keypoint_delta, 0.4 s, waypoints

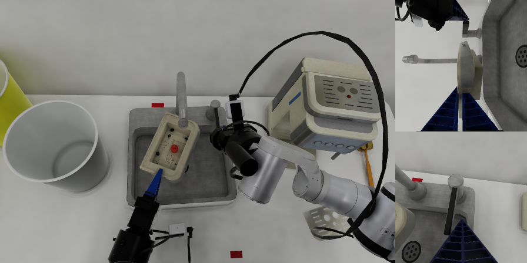R 141 695 337, -15 69 70, 98 0 21, 0. L -37 677 188, 34 0 94, 0 100 0, 8. Camera 827, 8 91 42, 100 -9 0

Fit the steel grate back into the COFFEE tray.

R536459450468511476511511493 L491488477499492501499508501
